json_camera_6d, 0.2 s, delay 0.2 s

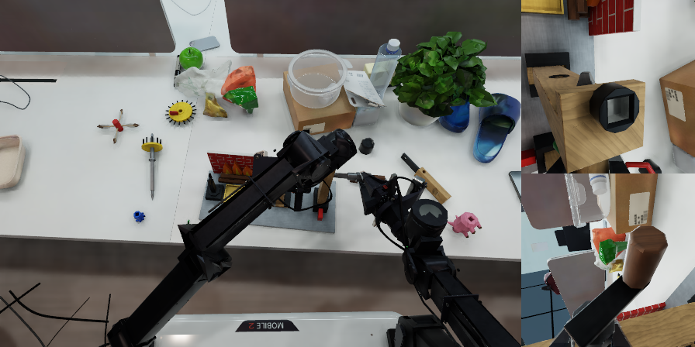R 234 15 768, -39 -66 64, 2 69 72, 22. L 77 -4 790, -9 1 100, 7 -100 2, 21. Camera 863, -4 -48 -88
{"right": {"position": [0.234, 0.015, 0.768], "rotation": [0.920, -0.294, 0.260, 0.016, 0.690, 0.724], "gripper": 0.022}, "left": {"position": [0.077, -0.004, 0.790], "rotation": [-0.994, -0.071, -0.084, 0.070, -0.997, 0.021], "gripper": 0.021}}

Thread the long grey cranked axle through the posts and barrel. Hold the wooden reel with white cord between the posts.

{"right": {"position": [0.222, 0.015, 0.770], "rotation": [0.918, -0.297, 0.264, 0.014, 0.687, 0.726], "gripper": 0.001}, "left": {"position": [0.077, -0.004, 0.790], "rotation": [-0.994, -0.071, -0.083, 0.069, -0.997, 0.021], "gripper": 0.019}}
